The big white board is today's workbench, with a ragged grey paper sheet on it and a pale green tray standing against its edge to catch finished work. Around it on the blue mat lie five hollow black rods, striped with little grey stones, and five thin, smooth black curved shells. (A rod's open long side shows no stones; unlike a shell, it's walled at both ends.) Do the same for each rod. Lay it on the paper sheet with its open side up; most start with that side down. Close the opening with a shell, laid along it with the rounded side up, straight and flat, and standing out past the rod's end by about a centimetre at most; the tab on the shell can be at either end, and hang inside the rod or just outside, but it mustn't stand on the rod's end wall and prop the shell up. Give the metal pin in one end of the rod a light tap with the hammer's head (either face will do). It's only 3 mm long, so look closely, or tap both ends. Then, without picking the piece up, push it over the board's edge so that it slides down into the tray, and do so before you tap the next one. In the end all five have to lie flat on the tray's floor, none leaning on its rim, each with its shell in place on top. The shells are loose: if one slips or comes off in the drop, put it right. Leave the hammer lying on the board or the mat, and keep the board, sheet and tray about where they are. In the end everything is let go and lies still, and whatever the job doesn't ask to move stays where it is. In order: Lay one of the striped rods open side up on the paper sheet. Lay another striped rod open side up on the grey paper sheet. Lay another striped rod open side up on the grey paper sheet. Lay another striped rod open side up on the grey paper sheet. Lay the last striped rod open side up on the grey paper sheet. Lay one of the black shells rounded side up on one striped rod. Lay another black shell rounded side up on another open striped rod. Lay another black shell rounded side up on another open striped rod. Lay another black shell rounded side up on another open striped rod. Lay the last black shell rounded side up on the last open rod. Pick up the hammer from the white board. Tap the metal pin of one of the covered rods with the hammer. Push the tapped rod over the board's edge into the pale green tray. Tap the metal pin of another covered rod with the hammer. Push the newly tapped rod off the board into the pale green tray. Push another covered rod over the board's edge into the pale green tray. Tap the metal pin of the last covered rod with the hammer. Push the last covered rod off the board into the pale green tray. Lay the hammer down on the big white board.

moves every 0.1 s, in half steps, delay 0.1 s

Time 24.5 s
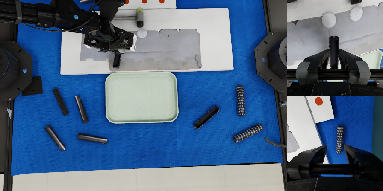C579 R543717381493600506520496598042 L481724328521598502597479487018

R534520508489504487500 L467508512493470530490
R528526505490504492500 L469508513495474526490
R524528501492502492500 L475508511495480522490
R518524499494502494500 L481506511497486514490
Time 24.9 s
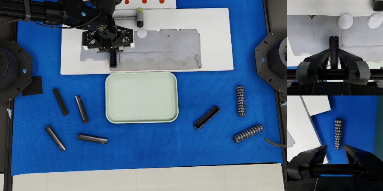C579 R548719383499600501521500598042 L476726329505600499600495504018

R514520495494502496500 L486508509500492508490
R512518497 L488510505500494506490
R514520495 L484512505500494506490
R514518497 L486512505500496506490
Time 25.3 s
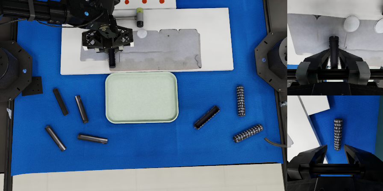C579 R548721383500600500521500598042 L475727329500600498600500508018

R514516495 L488508505
R512514495 L488504505
R508510498 L494500506502498500490
R504508500498500498500 L500498506502500498490
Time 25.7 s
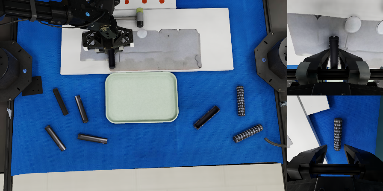C579 R548722383500600500521500598042 L474728329499600498600501509018

R506506500 L500496506
R504504500 L498496504
R504504500 L496496504
R504504502 L496498504
R504504500 L496496504
R504502502 L496498504
R504504500 L496498504
R504504500 L496496504
R504504500 L496496504
R504504500 L496496504
R506504500 L496496504
R504502500 L496496504
L496496504
R504502500 L496496504
R504502500 L496496506
R504502500 L496496504
L496496504
L498496504
R502504500 L498496504
R502502500 L496498504
L498496504
L496496504
L496496504
L498496504
L498496504
L498496504
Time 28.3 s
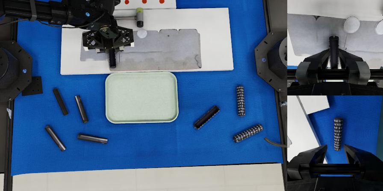C579 R549723383500600499521501598042 L475728329500600498600500509018

R510514500 L498496504500500500516
R518526499498502498500 L498498504500500500516
R522536499 L498498504500500500512
R520538499 L498498504
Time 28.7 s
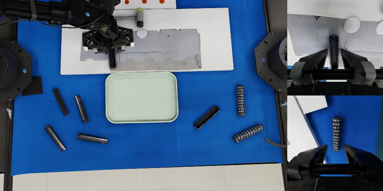C579 R550724383500600499521501598042 L475728329500600499600500509031

R516538495 L496498504
R512534495 L500496502
R510530492 L502480500
R508526492 L504464494502502498500
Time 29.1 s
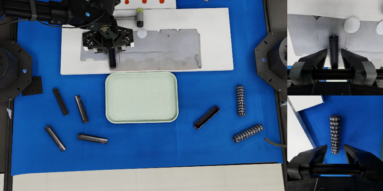C579 R552730384501600499522501598042 L475728329500600498600500508032

R508524494 L506454492
R506522494 L504454490
R508516494 L505460486
R508510492 L505464484
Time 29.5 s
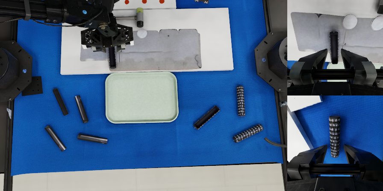C579 R552733384501600499522501598042 L475722329500600499600500508032

R506506492 L505474488
R502504494 L503476488
R498500496500500500500 L503480488
R494498498 L503480486
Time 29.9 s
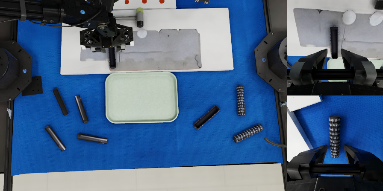C579 R552734384501600499522501598042 L475719327500600499600500508032

R494498498 L505482488
R496498498 L504486492
L502490496
L502500498498498498500
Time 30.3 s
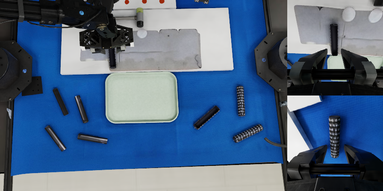C579 R552733384501600499522501598042 L475717326500600499600500508032

R496500498 L500504498498498500500
L498504498
L498504500
L498504498
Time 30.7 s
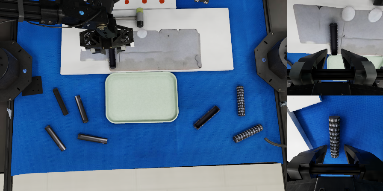C579 R552733384501600499522501598042 L475717325501600498600500508032

R496500498 L498504498
L498504500
L498504500
L498504500
hold
hold
L498504498
hold
L498504500
L498504500
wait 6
R502500498500500500468 L506494496500510490518
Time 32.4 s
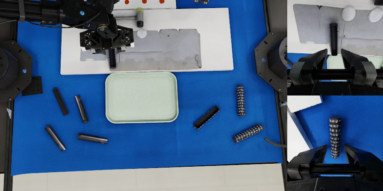C579 R552733384501600499522501598042 L475718325500600498600500508032

R500500500502500500468 L512490495503520482518
R502500500500502500481 L520486493507526476510
R502500498500500500492 L526484495509528472500
R502500500500500500492 L528486493509530470500
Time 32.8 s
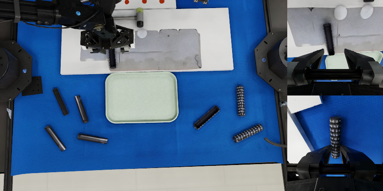C579 R552733384501600499522501597019 L478717325510599500599490498050

R502500500500500500492 L528484493511532471500
R504500498 L526484493511530471500
L526484491513530471500
R496476502502500502490 L526484491513530471500
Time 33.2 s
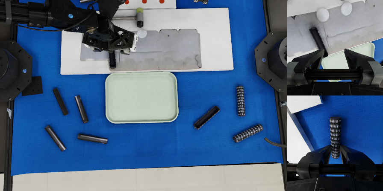C579 R552733384501600499522501597019 L483715325528596503594473479050

R490454502504500504490 L526484491515530471500
R472432495512498511490 L524484491515530471500
R456422490517496519490 L522484491515528473500
R462440490515496517490 L514488493511518481500
